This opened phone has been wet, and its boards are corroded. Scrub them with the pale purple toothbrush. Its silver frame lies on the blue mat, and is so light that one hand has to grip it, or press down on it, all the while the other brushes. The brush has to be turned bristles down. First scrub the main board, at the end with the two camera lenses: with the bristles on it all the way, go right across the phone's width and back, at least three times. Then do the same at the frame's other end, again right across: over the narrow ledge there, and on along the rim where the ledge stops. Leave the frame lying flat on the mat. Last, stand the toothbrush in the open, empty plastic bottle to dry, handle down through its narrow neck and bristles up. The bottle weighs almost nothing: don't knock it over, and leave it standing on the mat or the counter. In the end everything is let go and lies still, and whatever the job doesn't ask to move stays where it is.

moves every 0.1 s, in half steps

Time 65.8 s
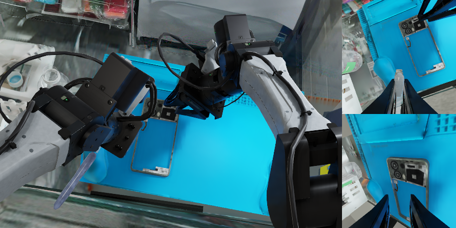C562 R515701358441580509577560476028 L490680338514586550588512454012

R471368518528504504508 L465414532539478493490
R472366516526506503508 L459410533541474493490
R474374517526504503500 L464422525535478493490
R472370516526504503508 L460416527537476493490
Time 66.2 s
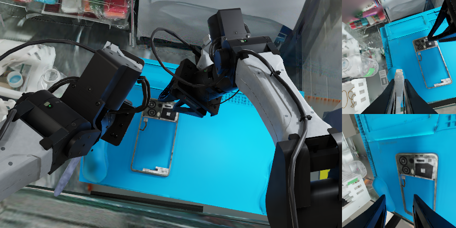C562 R513697357443581511578558475037 L486670342510576564592517465012

R472368514526506503508 L454410530541474493490
R474374515527504506500 L460422525535478493490
R472370512527504506508 L454416524537476493490
R470368510526506503508 L448412527541474493490
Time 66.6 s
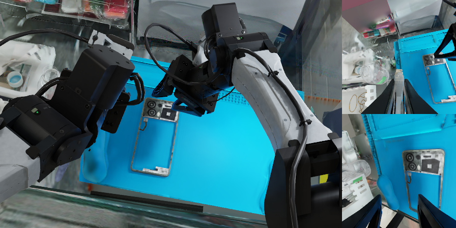C562 R511693357444582513578557475047 L483663346506566575595520475012

R474376511525504505500 L455424522535478495490
R472372510527506506507 L449420521537476495490
R473370508528506504507 L446414525541474493490
R469366506526506503506 L437402530547470494490
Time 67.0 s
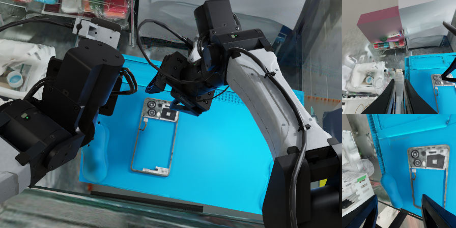C562 R509690356447583514579555474057 L479654351500551586597520488012

R465364503526506503500 L434398527549468497490
R467364504528506504500 L432402525547466498490
R469366502528508504500 L430406523546466500490
R471366502528508504500 L428410523546466500490
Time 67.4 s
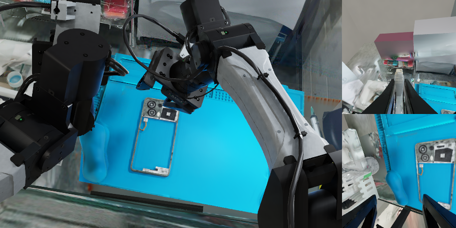C562 R505685354450585516581553474059 L474640358488527596599514508012

R472366500527508506500 L431420521542468502490
R479374503525506507500 L444448511525476505490
R480376501525506507500 L452464512521478507490
R479378503525506507500 L455470516524480505490
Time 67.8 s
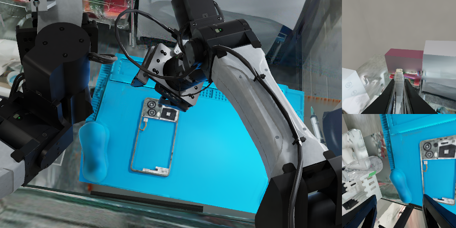C562 R503680353452586518582551473059 L466629362475505597597507525012

R478378501525504507500 L457472516524480505490
R478378501525504507500 L460484515519482507490
R480382501525504509500 L464492513517484508490
R482386502525504509500 L466496514515486508490
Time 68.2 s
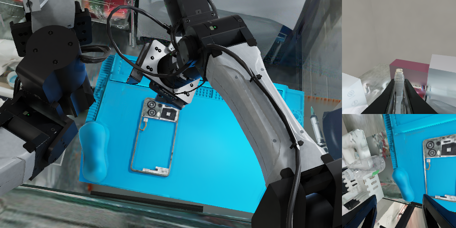C562 R501678353454587520582550473059 L463626365468493594595502532012

R484388500525504509500 L470498512513488508490
R484388500525504509500 L475494509511490508490
R484388500525504511500 L475496507509490507490
R484386500525502511500 L475498507509490505490
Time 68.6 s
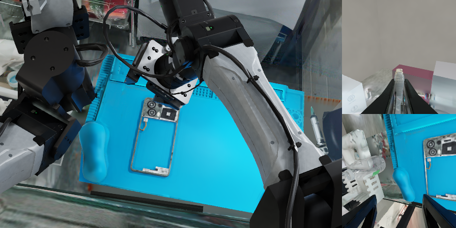C562 R500677353455587520583549472059 L460627368463485592593500537012

R486386500525502511500 L477500507509492505490
R486388500525502511500 L481498504505494505490
R488392500525502511500 L484494500501496506490
R488392500523502511500 L486488496
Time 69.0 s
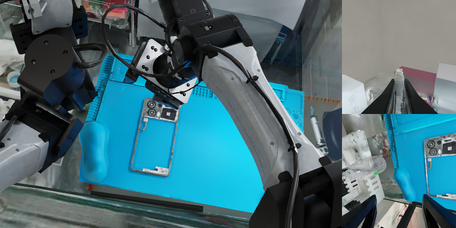C562 R500676353456587521583549472059 L459629369461483590592500540012

R488392500523502511500 L486486496
R488392500524502513500 L486486496
R490408499521500511500 L486486496
R494432499515500508500 L489488494
